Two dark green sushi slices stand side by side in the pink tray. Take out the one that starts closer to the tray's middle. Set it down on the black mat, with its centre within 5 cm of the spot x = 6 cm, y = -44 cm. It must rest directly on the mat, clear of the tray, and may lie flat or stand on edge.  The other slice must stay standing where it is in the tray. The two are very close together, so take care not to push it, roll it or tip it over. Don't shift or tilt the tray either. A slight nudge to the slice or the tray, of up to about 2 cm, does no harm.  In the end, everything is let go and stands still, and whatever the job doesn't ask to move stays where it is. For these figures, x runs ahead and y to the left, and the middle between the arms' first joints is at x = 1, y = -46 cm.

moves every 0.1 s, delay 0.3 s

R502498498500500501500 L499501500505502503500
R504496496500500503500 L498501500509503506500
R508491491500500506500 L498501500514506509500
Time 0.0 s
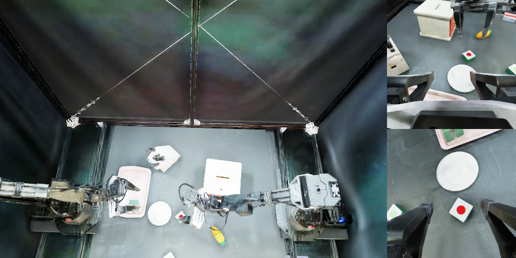C564 R492791302425566500523526594060 L453782313583554509486505599060

R510483485500500509500 L500497500517507510500
R514480481500501512500 L501495501517508511500
R517480480501502514500 L501495500517510512500
R520483481502502515500 L501496501516510512500
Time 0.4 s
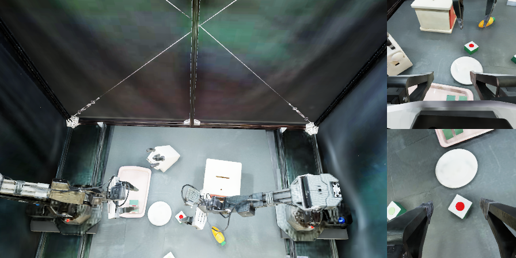C564 R494791301424565501523526594060 L451785313578562512490493599060

R522486481503503516500 L500497500514510512500
R523491484504503516500 L500497499513511512500
R524494486505503516500 L501497499512511512500
R523499490506503515500 L501498499511512512500
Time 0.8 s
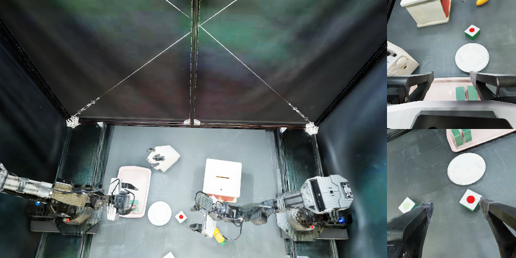C564 R501787295415552503520527594060 L449786314568571517506472596060

R522502492506503514500 L501498499510513513500
R520508494506503512500 L501498499509513513500
R517509496506502511500 L501498499508513512500
R513508497504501508500 L501499499507514512500
